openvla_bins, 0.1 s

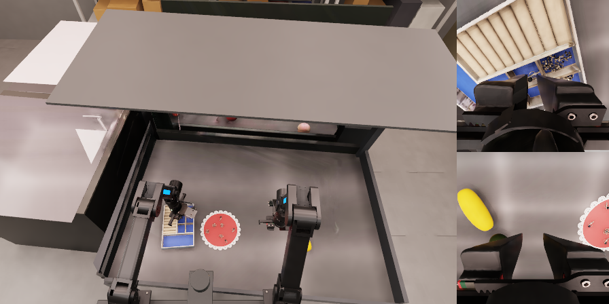R 211 336 1172, -2 59 81, -100 -2 -2, 29. L -239 326 1360, 13 62 77, 34 -76 55, 14. Camera 1344, 2 -57 -82

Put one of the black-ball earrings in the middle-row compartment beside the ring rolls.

128 128 128 128 128 128 93 128 128 128 128 128 128 0
